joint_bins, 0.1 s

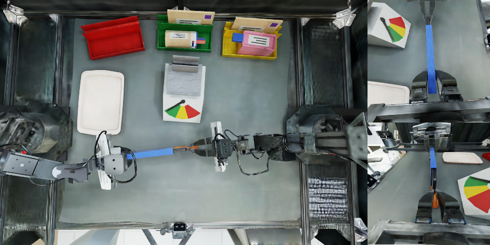R joints 7 17 56 1 -52 0, -46 -35 46, -10 93 -36, 99 11 0, 0. L joints -26 -11 58 69 22 -95, -70 149 60, 7 -64 -76, -99 -11 0, 17. Camera -10 -1 705, 7 -2 -100, 0 -100 2

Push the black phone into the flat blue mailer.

128 131 122 128 132 128 0 128 128 128 128 128 128 0
